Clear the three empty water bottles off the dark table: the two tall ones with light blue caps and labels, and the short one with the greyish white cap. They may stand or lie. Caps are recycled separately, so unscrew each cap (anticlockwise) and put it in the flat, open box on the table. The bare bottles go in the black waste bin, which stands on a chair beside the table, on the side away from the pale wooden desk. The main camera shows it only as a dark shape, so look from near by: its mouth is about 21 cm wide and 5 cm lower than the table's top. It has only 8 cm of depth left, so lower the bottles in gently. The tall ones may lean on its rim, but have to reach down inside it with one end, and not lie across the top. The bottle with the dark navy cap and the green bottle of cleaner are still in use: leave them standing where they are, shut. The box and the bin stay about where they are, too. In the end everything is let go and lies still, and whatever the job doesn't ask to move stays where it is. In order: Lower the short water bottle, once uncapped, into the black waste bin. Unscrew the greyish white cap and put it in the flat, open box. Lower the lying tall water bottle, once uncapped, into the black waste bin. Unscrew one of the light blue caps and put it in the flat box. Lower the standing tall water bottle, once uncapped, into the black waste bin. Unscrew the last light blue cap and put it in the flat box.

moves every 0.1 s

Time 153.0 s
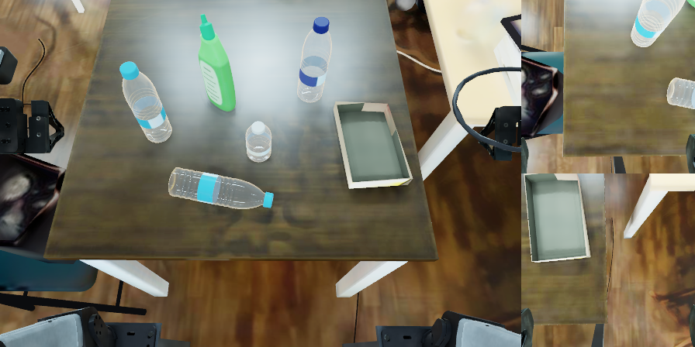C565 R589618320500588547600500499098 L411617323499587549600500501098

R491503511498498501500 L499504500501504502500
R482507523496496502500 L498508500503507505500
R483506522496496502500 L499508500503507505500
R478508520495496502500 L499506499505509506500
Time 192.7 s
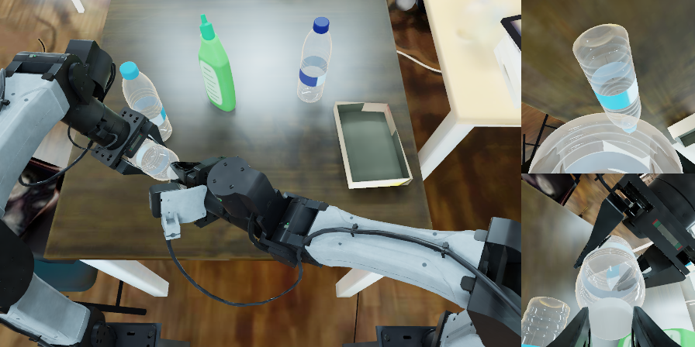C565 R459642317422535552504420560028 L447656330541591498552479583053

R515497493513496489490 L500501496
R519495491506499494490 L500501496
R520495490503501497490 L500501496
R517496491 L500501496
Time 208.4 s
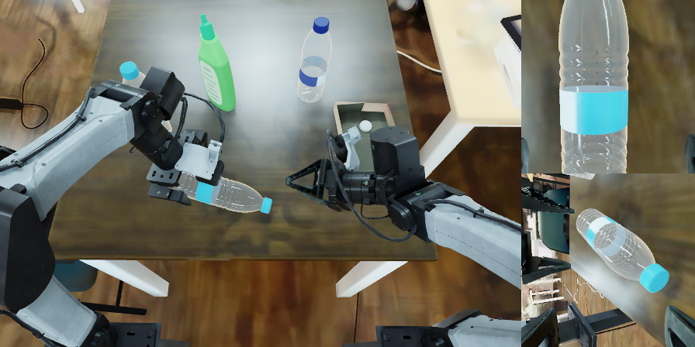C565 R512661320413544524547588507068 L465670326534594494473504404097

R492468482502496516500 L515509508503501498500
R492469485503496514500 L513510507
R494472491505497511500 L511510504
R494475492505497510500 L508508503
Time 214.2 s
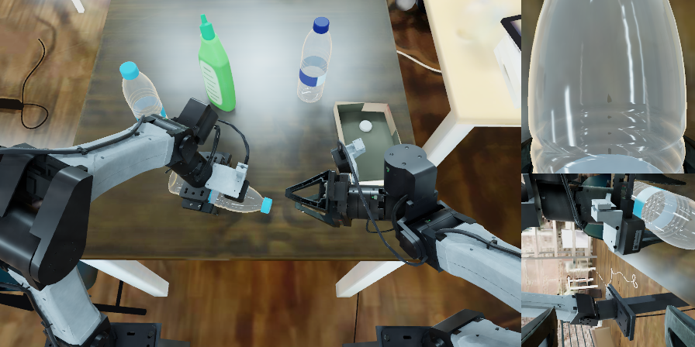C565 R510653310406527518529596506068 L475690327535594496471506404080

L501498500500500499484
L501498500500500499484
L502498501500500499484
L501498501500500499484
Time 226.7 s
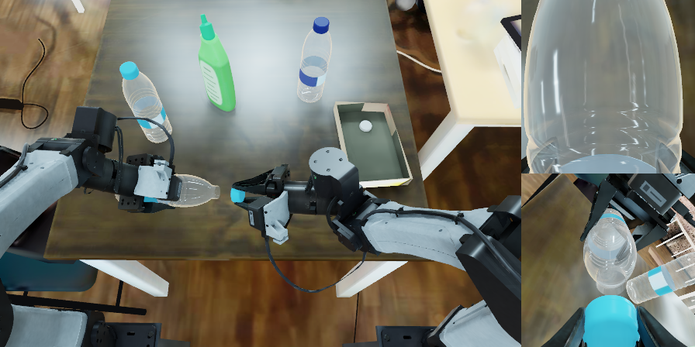C565 R484660315406528516489425565031 L452673323560579513492522403060

R510506519499506494490 L478498518495490498490
R512503522499507494490 L473501515493490497490
R515503523499508493490 L469502509490490496490
R520504527499509492490 L462501511489488495490
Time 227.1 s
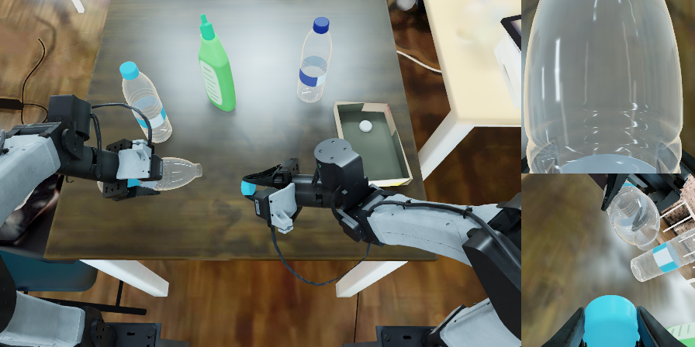C565 R489663320409535521488428568031 L442672330560578518506518402060

R516503523499508493490 L469502507491491496490
R516503521499507492490 L471502503492492496490
R519504520498508491490 L469501501491492495490
R523504522498509491490 L462500504491489494490
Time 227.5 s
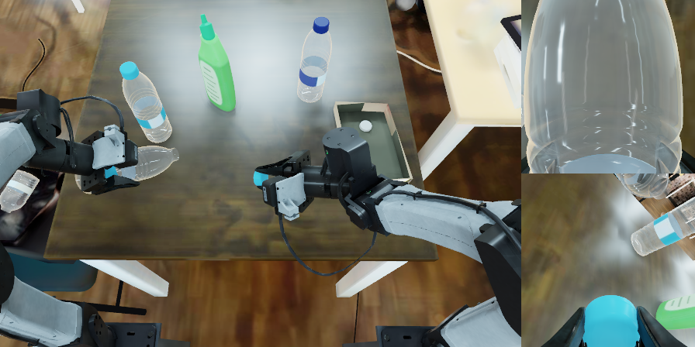C565 R495665326413542526487430571031 L431671334560577521519513403060

R520503519498508492490 L469501502492491495490
R520504518498507492490 L471501500492492494490
R521504519498507491490 L470500500492491493490
R525503522497508490490 L463500502492489492490
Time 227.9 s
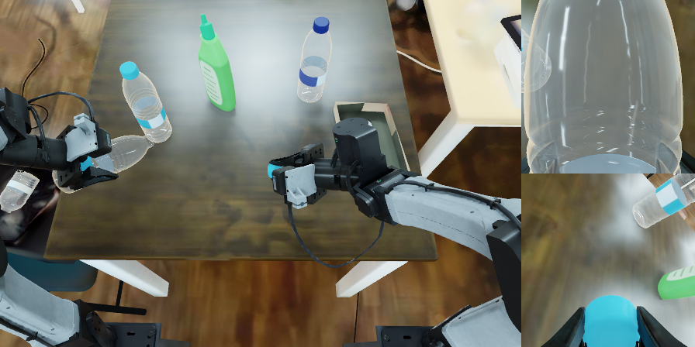C565 R502667331419550530487434574031 L419669337561575526531508405060

R520501518498507492490 L469501499493491493490
R520501516498507491490 L471503499492491493490
R523503516497507490490 L470504499492491492490
R527503519497508489490 L463504502492489491490
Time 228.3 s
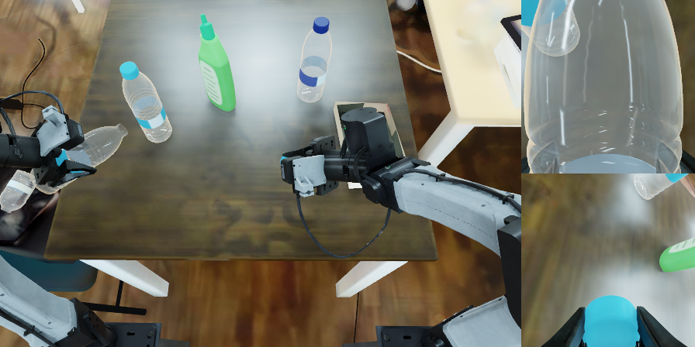C565 R509668336425557534487438577031 L407669340561573530542503409060

R523501518498507491490 L470505499493491492490
R524504515497507491490 L471507499494490491490
R526505515496507490490 L472509499494490491490
R530505518495508488490 L465511503494488490490
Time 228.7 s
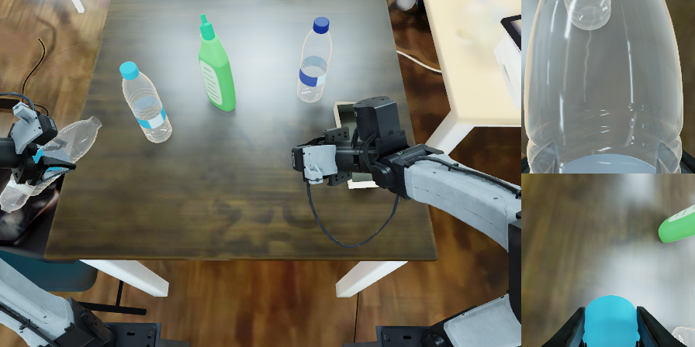C565 R517668341432564537488441580031 L395670342561571536552498415060

R525504516496507490490 L471511501494490491490
R526508514495506489490 L472512501494489490490
R530514511493506488490 L472513502494488489490
R536516514492507486490 L466515505494486488490
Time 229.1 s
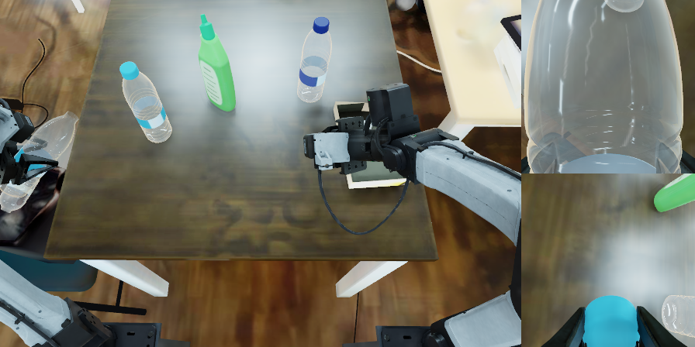C565 R525668346441570540489444582031 L384672344560568542561494421060

R530515512493506488490 L473514503494488489490
R531514510492506488490 L472514503494487489490
R535514510490507487490 L471513504495486488490
R536512511490507486490 L469513506495486488490
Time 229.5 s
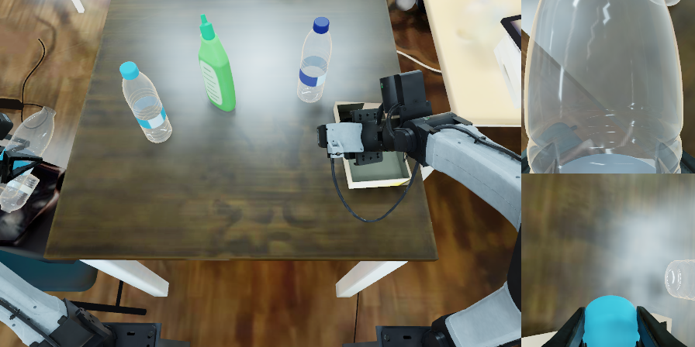C565 R535669350450577540490449585031 L373675347558565549571490430060

R540509511490508485490 L467519503495485487490
R541508507488507485490 L466524501495484486490
R535508503489506486490 L473523500496486487490
R538510501487506486490 L480532496497490489490
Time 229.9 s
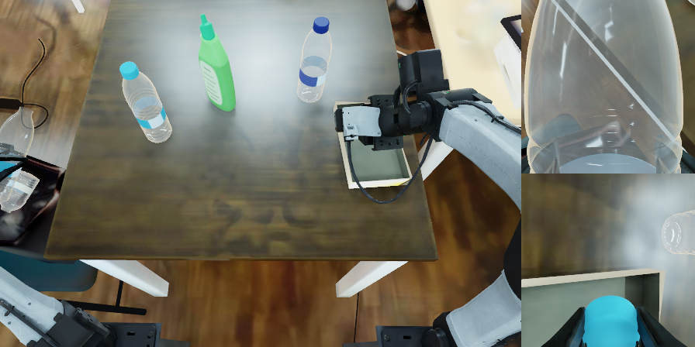C565 R546667355463584539491455589031 L362681348556562555579481441060

R541513498486507485490 L486539492497493492490
R534514498487505487490 L491535493498496494490
R527527495489504489490 L494539490498497495490
R517541493491502492490 L497543488498498495490
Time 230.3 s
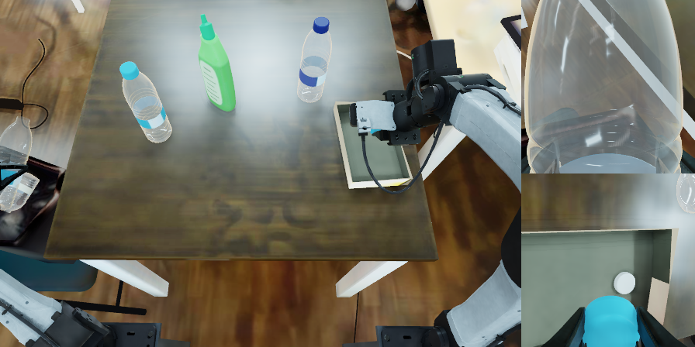C565 R556669356473590535493462592031 L358689347555560558581479445060

R511547493492501494490 L498548485498499496490
R507547495494501495490 L499549485498499496490
R504533499497500496490 L500538487499500497490
R503524502499500497490 L500532489
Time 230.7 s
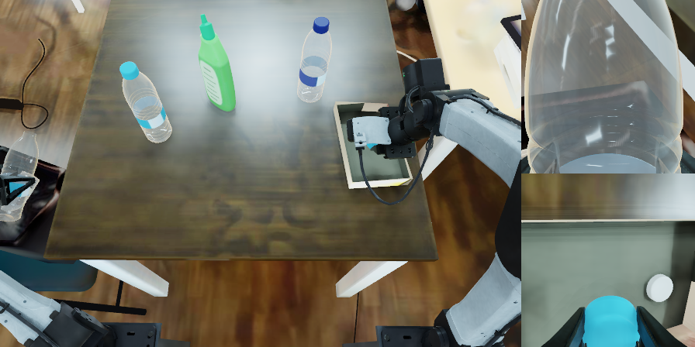C565 R557680354476592530492467594031 L357699345555560558581477446060

R502520503 L501528490
R502521501 L502528489499501497490
R502520499497500498490 L503528488498500496490
R502516498497500498490 L504526488498500496490
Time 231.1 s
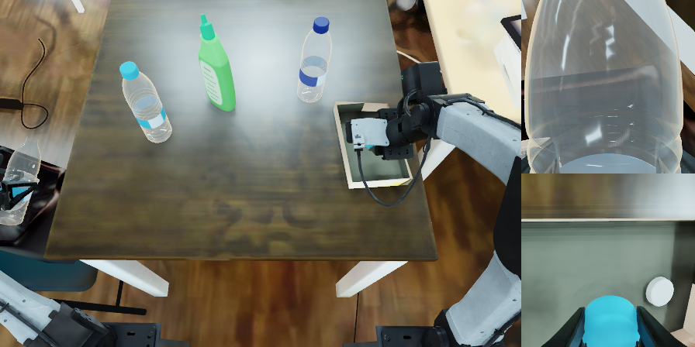C565 R557682355476592532492465594031 L356704344555560558581479446060

R502513498497500498490 L504523489498500496490
R502513497496500498490 L504522490498500496490
R502513497496500498490 L505523489497500496490
R502513496496500498490 L505523489497500496490
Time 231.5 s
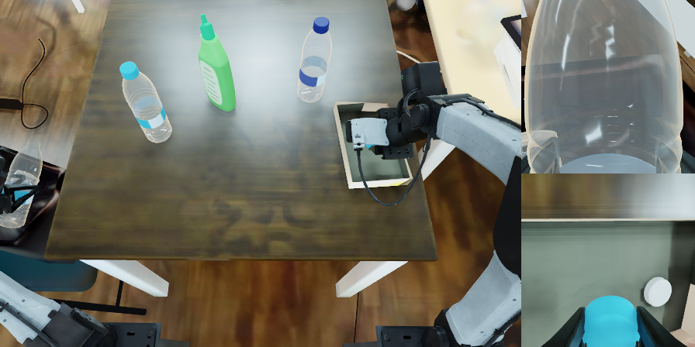C565 R557682355476591532492465593031 L355706343555560558581478446060

R502513496496500498490 L504520490498500497490
R502513496496500498490 L505518490498501497490
R502513496496500498490 L505516490498501496490
R502513496496500498490 L506516490497500496490
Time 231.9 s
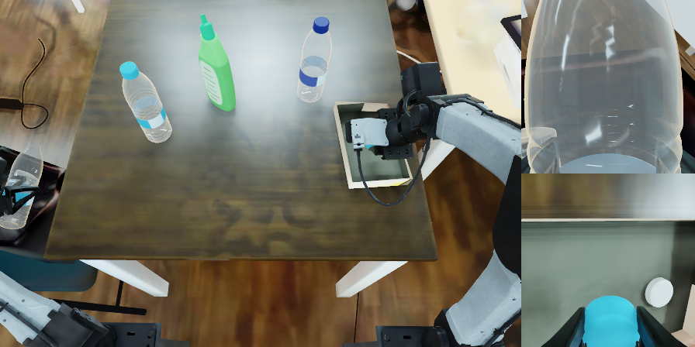C565 R557683355476592532492466594031 L355708343555560559581479445060

R502512497496500498490 L506515491497500496490
R502507497497500498490 L505513491497500496490
R501503498 L506513491497500496490
L506512491497500496490
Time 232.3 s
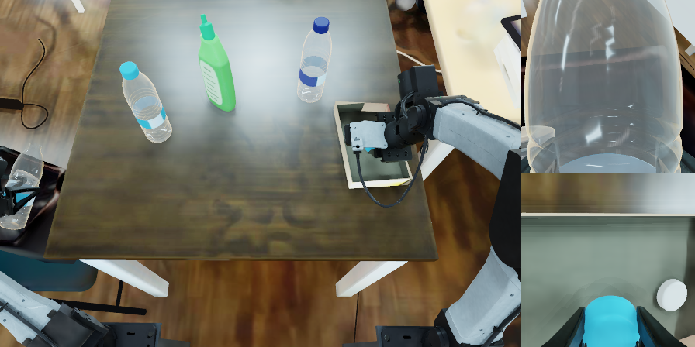C565 R558685355477593530492468594031 L355708343555560559581479445060

L506513491497500496490
L506513491497500496490
L506512491497500496490
L506513491497500496490
L506513491497500496490
L506513491497500496490
L506513491497500496490
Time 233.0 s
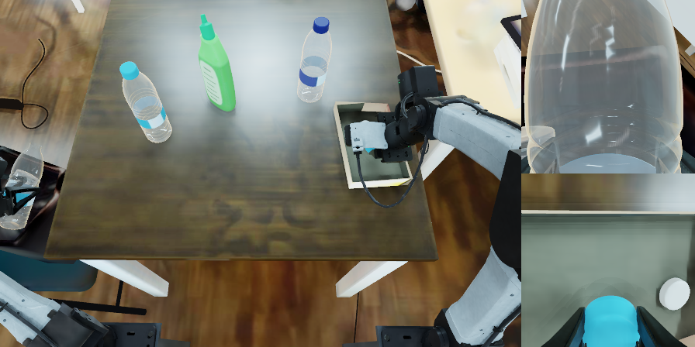C565 R558685354478593529492469595031 L355708343555560559581479445060

R500498502 L506512491497500496490
R500498502 L506512492497500496490
R500499502 L506511492497500496490
R499499502 L506512492497500497490
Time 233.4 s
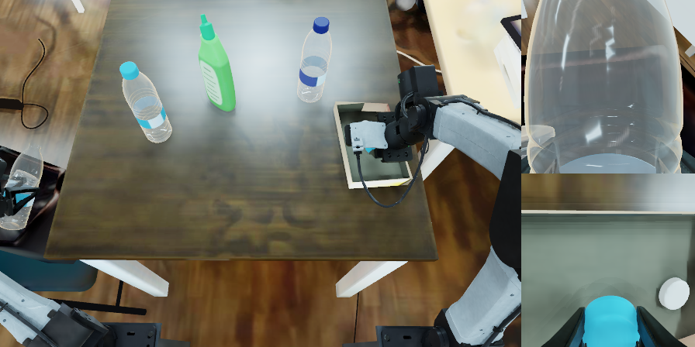C565 R558685354478593529492469595031 L355708342555559559581479445060

R500499502 L506512492497500497490
L506512492497500497490
R500499502 L506512492496500497490
R499499502 L506512492496500497490
R499499502 L506512493496501497490
L506512493496501497490
L506511493496501497490
L506511493496500497490
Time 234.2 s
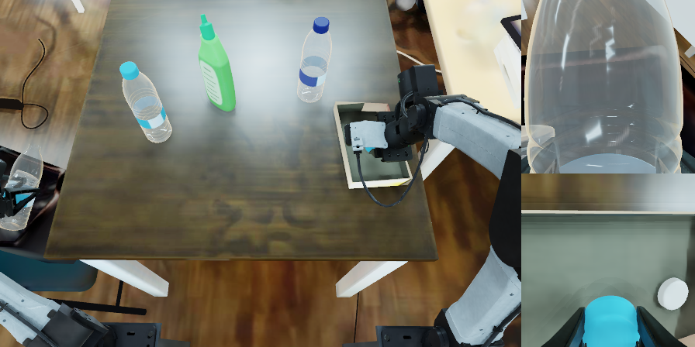C565 R558685355478593529492468595031 L355708342555558559581479445060

L506511493496500497490
R500507500 L502506496496500497519
R500514500 L499501498496500497519
R500514499 L498500498496500497513
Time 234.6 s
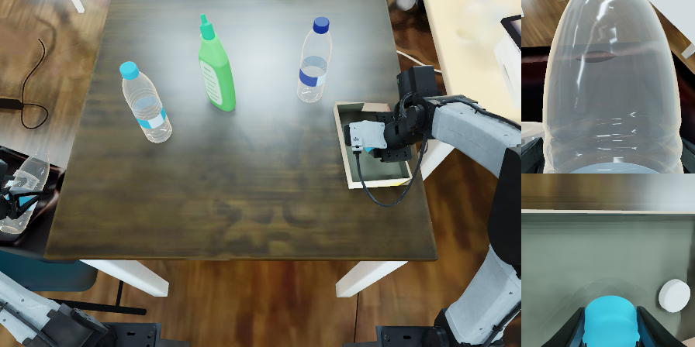C565 R558687355478593529492469595031 L355710342557558559580477445077

R500510498 L497497499
R500506497500500500517 L494491494
R500504497500500500517 L491487490
R500504496500500500513 L484478483
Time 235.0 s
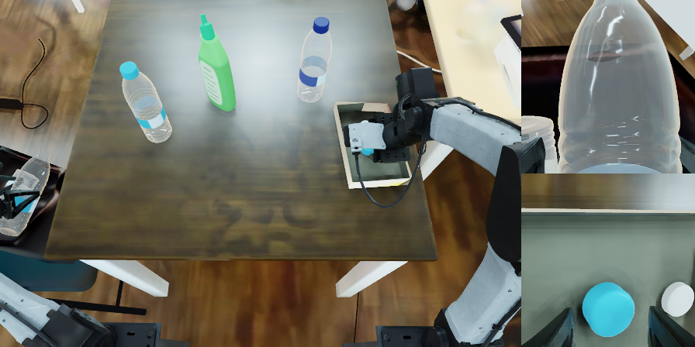C565 R558688355478593529492468594047 L353707341557558559581476446077

R501504496 L479471478
R501494495 L478463476499501501520
R501484495 L479458477499501500520
R501469494500500500521 L494466492501500500511
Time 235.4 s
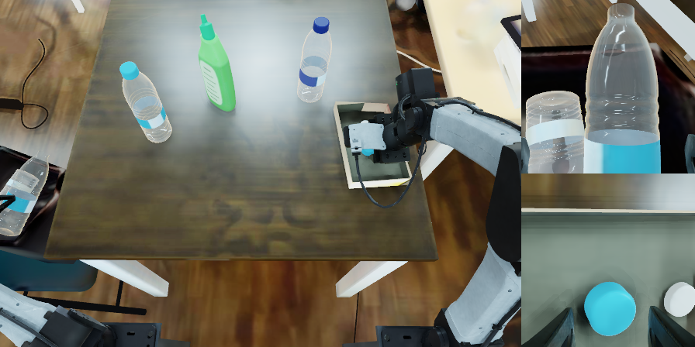C565 R558687355478593528491469595052 L344698335554557562583479448097

R501454496501500500521 L506474506503499500500
R501451497502500500511 L514483513504499499500
R498448495502502501500 L513478522507498501500
R496451491499504502500 L509473527510497503500
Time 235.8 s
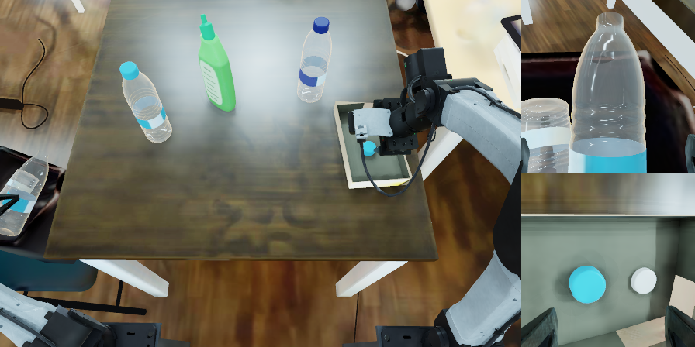C565 R558675356478593530492468594068 L348698336556555562582476448097

R495454488498505503500 L507472526510496504500
R486457487496511507500 L508470528512496504500
R475461483494517510500 L511469530513496503500
R465466482491521513500 L515466531515496502500
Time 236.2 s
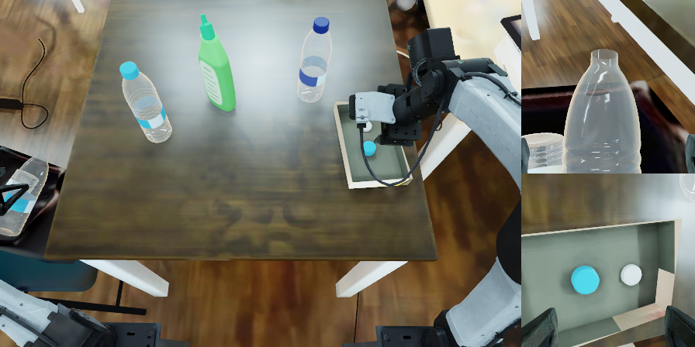C565 R554664355476593529502471596068 L354695342554550568584479449097

R461469482491524515500 L516463531516497502500
R461470483490526516500 L516460530516497502500
R461470483490527517500 L516458529517498502500
R459466484491526517500 L517459526516499501500
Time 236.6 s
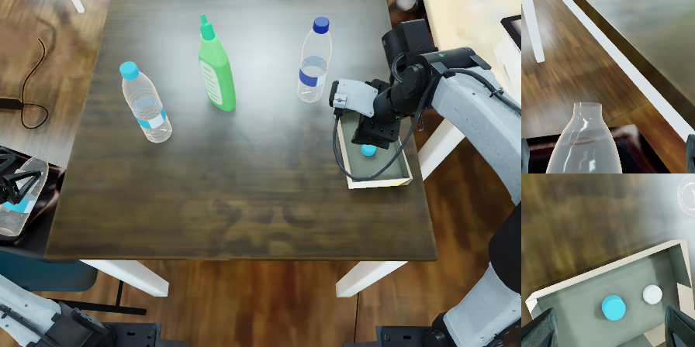C565 R542659351472593525526482595068 L362689348553542574584483449097

R458465484491525517500 L518461525516500501500
R468470486493520514500 L512466520513500501500
R469469486493519514500 L513468517512501501500
R468469485492520514500 L515469516512501501500
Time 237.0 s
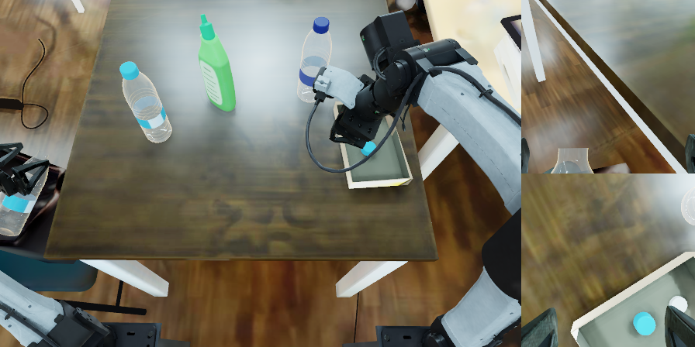C565 R532652348468592524545492589068 L367685352554534577584486447097

R470470487494517513500 L515471513511501501500
R466468486493517514500 L518471514511502501500
R465469485492519515500 L519470515511503501500
R470472487493517513500 L516472512510503502500
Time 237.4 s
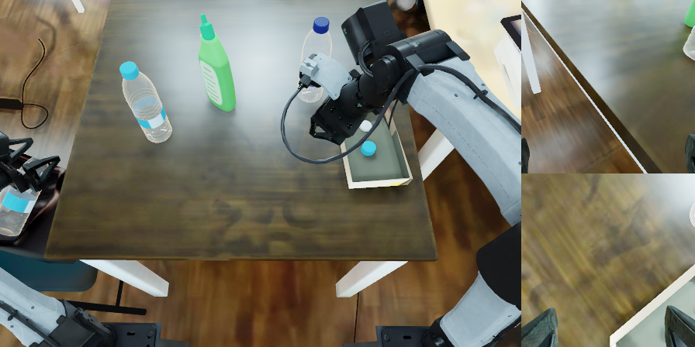C565 R523645346463590524558502581068 L374683354556529578583486445097

R467473486492517514500 L519473512510504501500
R466473485490519514500 L521473511511504501500
R472476488492516513500 L518475509509503501500
R468477488491517513500 L521475510510504502500
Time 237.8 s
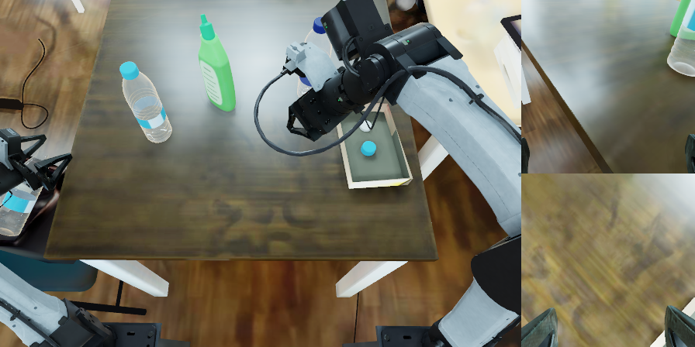C565 R514638342457587525569513571068 L381682355559524577580485442097

R467480487488519514500 L522474510510504502500
R472482490491516512500 L518475509509504502500
R469481489490517513500 L521475508509505502500
R467481489489519513500 L522475508510505502500
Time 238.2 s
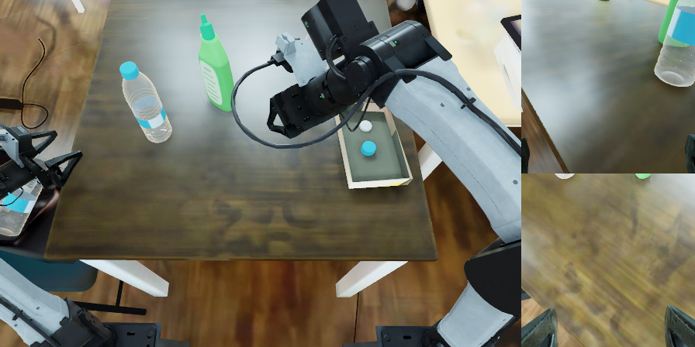C565 R505633339453585525577526558068 L388681356563520575578486439097

R473483492491515511500 L519477506509504502500
R470481490491516512500 L522477507509505502500
R469480490490519513500 L523476507510505503500
R474483493492516511500 L518476506509504503500
